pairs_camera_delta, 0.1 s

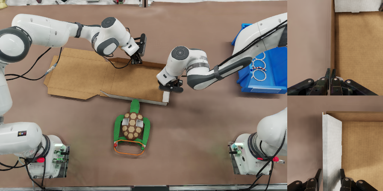R 142 -50 1099, -3 37 93, -99 -13 2, 36. L -21 -204 1139, 37 38 85, -14 93 -35, 3. Camera 1036, 0 -36 -93

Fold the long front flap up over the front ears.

R: position x=+11 y=-3 z=+9 rotation rx=+0.4 ry=+1.6 rz=+0.0 grip=-1 | L: position x=-2 y=+3 z=-3 rotation rx=-0.4 ry=+0.0 rz=-1.2 grip=-3
